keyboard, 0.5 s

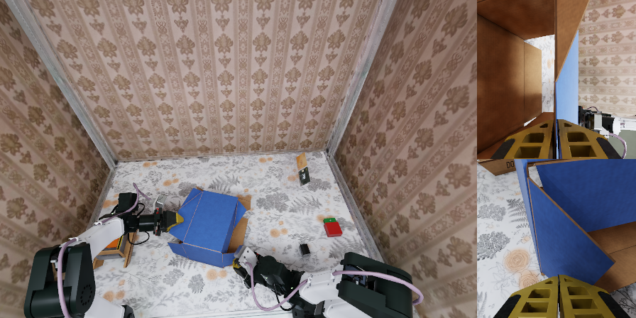R -15 823 261, -77 44 47, 52 0 85, 0. L -220 743 380, 93 31 22, 33 -94 -7, 3. Camera 896, -1 74 67, 100 1 0

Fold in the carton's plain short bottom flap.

R> a14 w29 L> x3
